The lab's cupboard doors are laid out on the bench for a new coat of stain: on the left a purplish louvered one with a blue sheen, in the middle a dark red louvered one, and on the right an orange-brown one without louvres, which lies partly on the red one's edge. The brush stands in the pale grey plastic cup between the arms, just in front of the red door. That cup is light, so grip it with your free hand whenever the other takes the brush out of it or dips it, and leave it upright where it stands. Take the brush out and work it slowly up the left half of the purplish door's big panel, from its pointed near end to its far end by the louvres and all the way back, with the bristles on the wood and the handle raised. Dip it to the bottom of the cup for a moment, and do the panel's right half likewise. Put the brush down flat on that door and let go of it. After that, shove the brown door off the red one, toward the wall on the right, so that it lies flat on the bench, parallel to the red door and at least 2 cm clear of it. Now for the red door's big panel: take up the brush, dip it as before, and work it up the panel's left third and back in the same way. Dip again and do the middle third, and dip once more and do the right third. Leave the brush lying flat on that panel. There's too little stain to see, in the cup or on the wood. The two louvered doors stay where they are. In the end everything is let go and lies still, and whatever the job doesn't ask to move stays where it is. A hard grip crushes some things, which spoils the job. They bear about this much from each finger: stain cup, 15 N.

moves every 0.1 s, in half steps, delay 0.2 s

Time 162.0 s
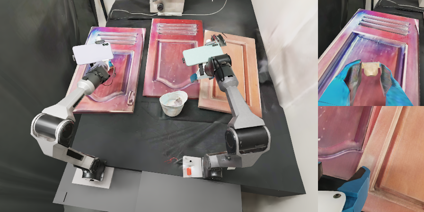C560 R553679395512585550597479512074 L428678423481557580597499524024

R548520565509516473511 L505566453491480498500
R542518560509514476505 L504568457490482500500
R533512552509512482500 L510576456490482500500
R526506547510510485500 L512586453490480500500
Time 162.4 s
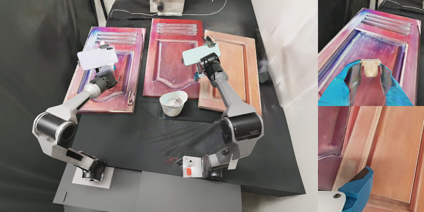C560 R562686403530582549593463504085 L431681419475556579595498531024

R512498536509506492500 L515594453490478500500
R504494527508502496500 L517594457491476498500
R496488520507500501500 L509588463492476501500
R493488518506500502500 L504578470493478502500
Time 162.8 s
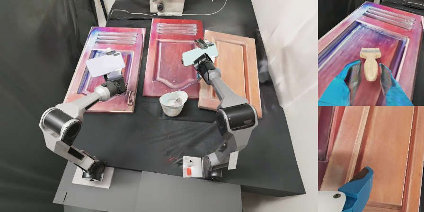C560 R566689406538579548590456500085 L437690415470558576592496539024

R493488515 L493554477495484503500
R493488515506500502500 L489542481495486503500
R493488515506500502500 L489536486496488505500
R493488515506500502500 L487534487496488505500
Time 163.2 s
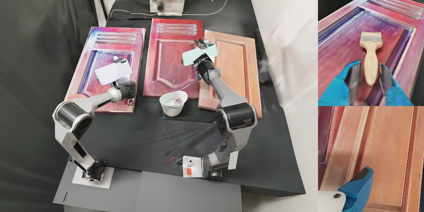C560 R566689406538579548590456500085 L440700413465560572589496546023

R494488513 L487532487496488505500
R495492509 L486526489496490505500
R498496506 L486524489496490505500
L484520487496490505500
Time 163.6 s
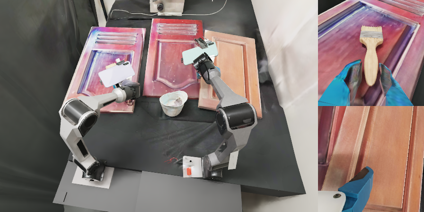C560 R565688408537578550590457499085 L441704413463560571587497549023

L483520486496492505500
L483522483496492505500
L483524483496492505500
L481520485495494506500
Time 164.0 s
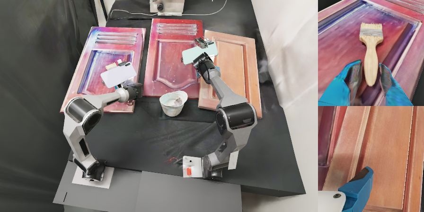C560 R565688408537578550590457499085 L442707413461560570586497551023

L479514485495494506500
L477508487496494505500
L477506487496494505500
L477506487496494505500
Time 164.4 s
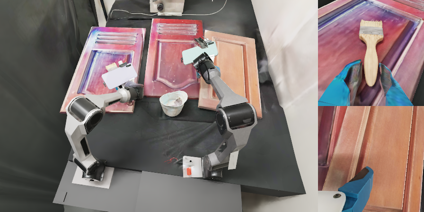C560 R565688408537578550590457499085 L442708413461560569586497551023

L477506487496494505500
L479506488496496505500
L483504489496496505500
L488504493
L489502494
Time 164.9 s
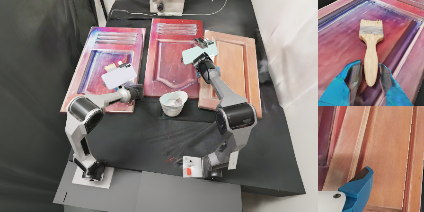C560 R565688408537578550590457499085 L441708412459561568585499553023

L494502498
hold
hold
L500502500500500500490
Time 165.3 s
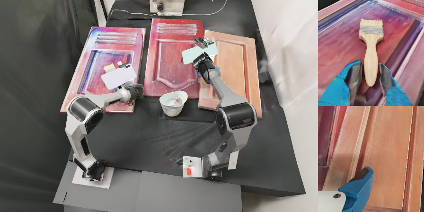C560 R565688408537578550590457499085 L440708411458561567585500553023

hold
L498502499500500500514
L500500500500500500506
hold
hold
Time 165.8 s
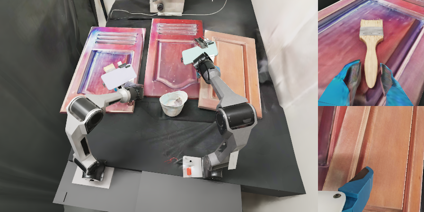C560 R565688408537578550590457499085 L439709411458561567585500553032

L503498503
L503498503
L503498503
R500508500 L504494501503502500529
R500516500 L503492500501502498529
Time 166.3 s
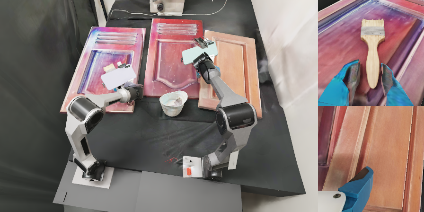C560 R565688408537578550590457499085 L439709411457561567585500553029

R498534499 L508474493501500498517
R501554496 L512454489
R501564493 L501430480
R499566494 L492414475
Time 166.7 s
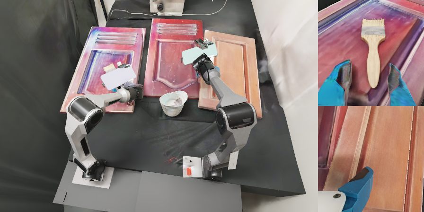C560 R565691409537577551590457499085 L439708410457561566584501554058

R499544494 L491434482
R500534497 L474448479501504498500
R501530496 L457456473
R501534496 L444458470
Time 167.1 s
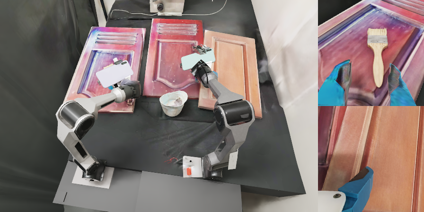C560 R565698409537578551590457499085 L437697407457561567584500554058

R508534491 L437460470498506499500
R513530490 L437462470498506499500
R518526491 L437462470500508497500
R518518491 L458474482500506497500
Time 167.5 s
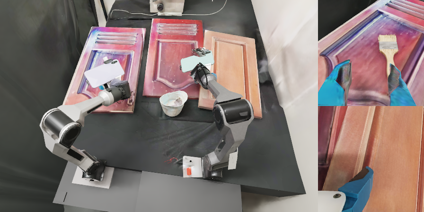C560 R565702409537577552590457500085 L425690401457561567585501553058

R527514489 L458474482501508498500
R534512489 L454472478500508497500
R540510489 L442466473500508497500
R533508488 L458472482501506498500
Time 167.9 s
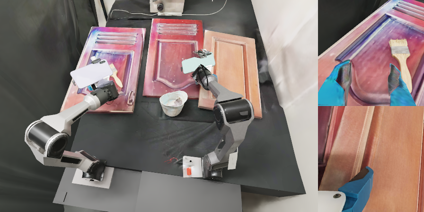C560 R568704410536577552591458499085 L414685396459562567585501552058

R541506484 L458472482501506498500
R552504480495504496500 L455470479501508498500
R563504479494504495500 L443464475501508498500
R560504477494506495500 L461472484501508498500
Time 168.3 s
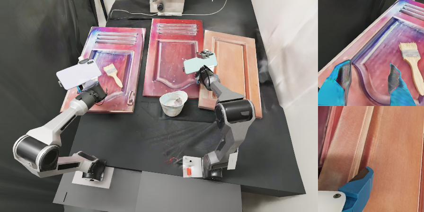C560 R568705411534577554592460501085 L405681392459562566585501552058

R567502474493506492500 L461470484501508498500
R572502471493506492500 L457466483501510498500
R577502472493506492500 L447458480504510498500
R568502473492506494500 L462462490506508499500
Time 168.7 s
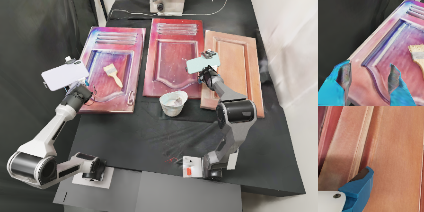C560 R573705411533577554592460501086 L394677386460564565586502551058

R569502471492506494500 L464454494507508498500
R569500471494506495500 L455446495508508499500
R570500474494506495500 L447440493508510499500
R578502473494506495500 L454444494509508502500
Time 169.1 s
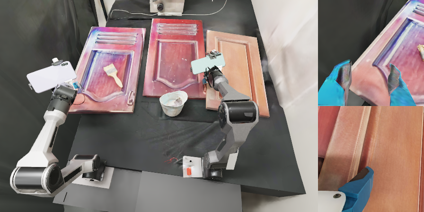C560 R578705410534577553591460501086 L386675381461566564586502550058

R584500473495506493500 L463446498510508503500
R578498473495504493500 L479456506510506503500
R553498482 L492460514510506503500
R510494490 L498464519510504503500
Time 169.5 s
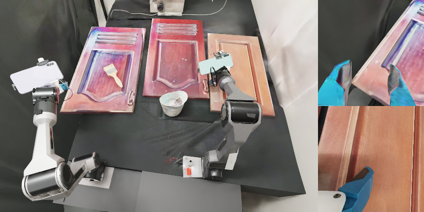C560 R592705407538578550590456500086 L379671378463567564587501549058

R482490493 L499466517510504503500
R462482505 L497470516510502503500
R452476515503502503500 L499472514510502503500
R465466541506502502500 L499474514510502503500
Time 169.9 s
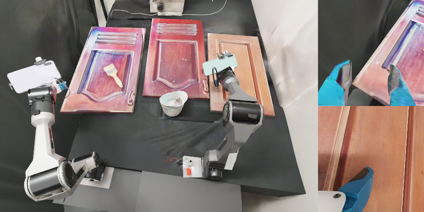C560 R591705407537578551590456501086 L379670378464567565588501547058

R479464560506502502500 L500480510507502503500
R494476546 L498488506
R499484546502502501500 L499496502
R502490545
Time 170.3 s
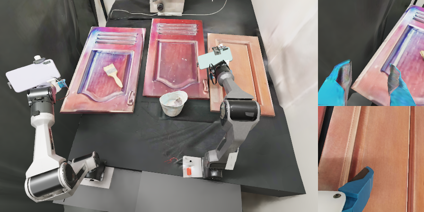C560 R586698418537575555590456499086 L379667380464563568588500547058

R501490547500500500500
R500496541
R498502534
R499506527
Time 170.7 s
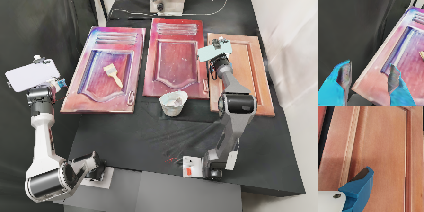C560 R587696426537574556590456498086 L379667380464563569589500547058

R498506522
R497506516
R497506510
R497508507
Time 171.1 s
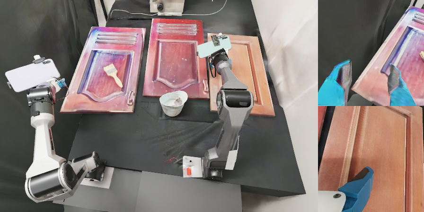C560 R587696432538574556590456498086 L378666380464563569589501547058

R495510506
R497510507
R497510507
R496508502
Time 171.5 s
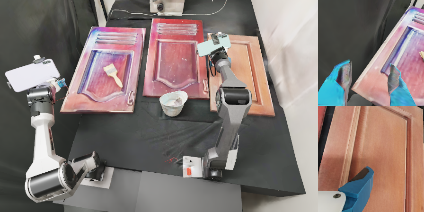C560 R587697434538574556590456498086 L378666380464563569589500547058

R495504496
R495504493
R495504493
R495504493
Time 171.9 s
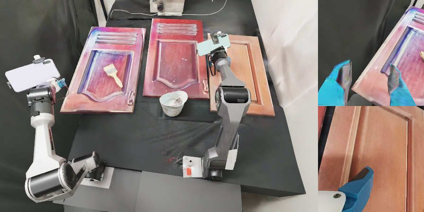C560 R587698435538574556590456498086 L378667380464563569589501547058

R495504493
R497502495
hold
hold
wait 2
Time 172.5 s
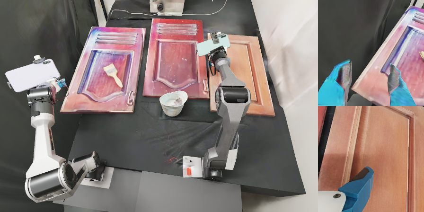C560 R586698434537575555590456499086 L379667380464563569589501547058

R499500486
R497500469497500500500
R492500442
R488496426497502500500
R488494429497502500500
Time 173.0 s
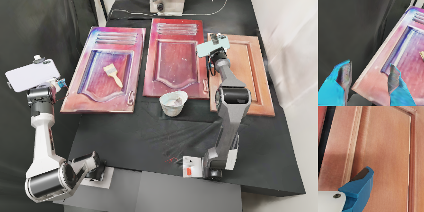C560 R586699428537577552590457500086 L379667380464563569589501547058

R488494429497502500500
R490494423496502499500
R491496416
R491496413496504499500
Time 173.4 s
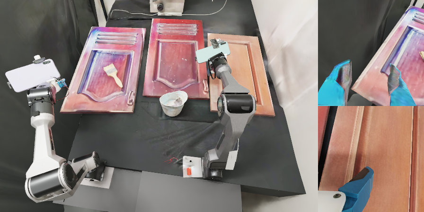C560 R583698417536578551591458500086 L379667380464563569589501547058

R493498410494504498500
R494498413494504498500
R493498410494504498500
R493500407494504498500
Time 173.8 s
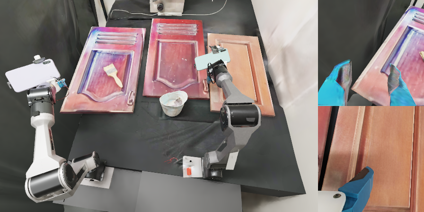C560 R581698404537580548591458500086 L379667380464563569589501547058

R493500410494504498500
R494504408494504498500
R494508408494504498500
R498508429496504499500
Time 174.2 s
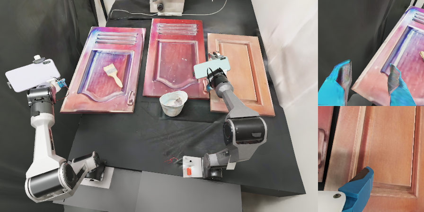C560 R578697389538581545591458500086 L379667380464563569589501547058

R500520443
R502530453
R502540463
R502540476
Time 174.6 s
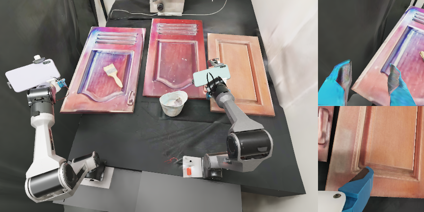C560 R577700379538582542591458500086 L379667380464563569589501547058

R501536493
R500532500
R500528503
R500532500
